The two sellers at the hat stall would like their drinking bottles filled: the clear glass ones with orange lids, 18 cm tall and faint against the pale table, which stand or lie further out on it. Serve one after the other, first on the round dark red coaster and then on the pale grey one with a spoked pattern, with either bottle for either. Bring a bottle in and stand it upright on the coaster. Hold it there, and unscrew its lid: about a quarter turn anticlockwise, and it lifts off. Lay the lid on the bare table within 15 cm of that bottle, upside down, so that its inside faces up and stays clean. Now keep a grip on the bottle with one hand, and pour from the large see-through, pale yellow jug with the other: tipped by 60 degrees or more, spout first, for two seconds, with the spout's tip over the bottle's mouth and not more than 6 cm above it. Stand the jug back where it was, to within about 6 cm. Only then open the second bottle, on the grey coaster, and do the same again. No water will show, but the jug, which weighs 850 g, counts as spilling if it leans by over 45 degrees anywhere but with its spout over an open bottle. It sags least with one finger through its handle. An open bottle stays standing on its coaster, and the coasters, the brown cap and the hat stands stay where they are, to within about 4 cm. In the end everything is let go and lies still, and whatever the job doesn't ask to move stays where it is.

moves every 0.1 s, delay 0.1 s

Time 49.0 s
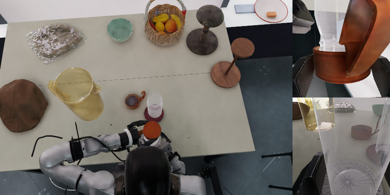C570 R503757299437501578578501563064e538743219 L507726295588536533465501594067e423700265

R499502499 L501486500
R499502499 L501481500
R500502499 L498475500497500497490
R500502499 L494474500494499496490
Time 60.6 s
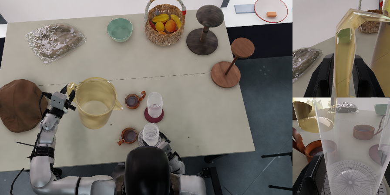C570 R502757298436501577577500564064e538743219 L431713338536512593589524462021e419699250

L560457487518515512490
L560458486518514511490
L561458485518514511490
L555460486517512508490
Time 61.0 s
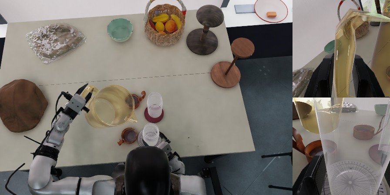C570 R502757298436501577577500564064e538743219 L450707334549510587576543452021e420694249

L548464487515510506490
L536468490512507503490
L527470493511505501490
L517473496510504499490
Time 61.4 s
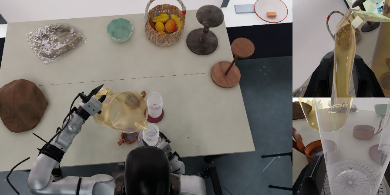C570 R502757298436501577577500564064e538743219 L464703331556509582567554449021e420693250

L510475497509503498490
L507476498509502497490
L507475497509502497490
L507475498509503497490
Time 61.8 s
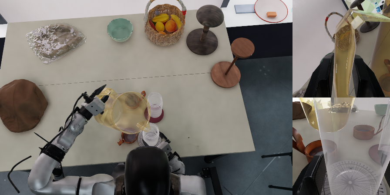C570 R502757298436501577577500564064e538743219 L466702330556509582566555449021e420693250

L507475498509503497490
L505478498508503497490
L503486498505501498490
L500494500
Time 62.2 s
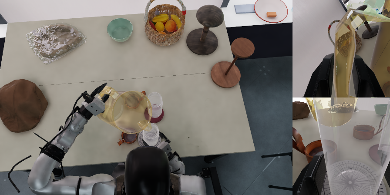C570 R502757298436501577577500564064e538743219 L467697330558503581566557451021e420693250

hold
hold
hold
L503495498502500503490
L506489496504500507490
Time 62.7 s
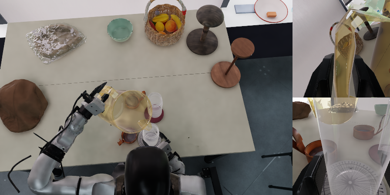C570 R502757298436501577577500564064e538743219 L467696330558502581566558452021e420693250

L510482493508500512490
L512479492511500515490
L513479491512499516490
L513479491512499516490
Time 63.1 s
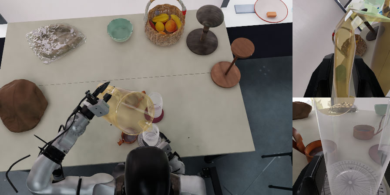C570 R502757298436501577577500564064e538743219 L472689327559501580557570457021e421690249

L514480490511498517490
L514481490511498518490
L513486491510497516490
L509491494508496514490
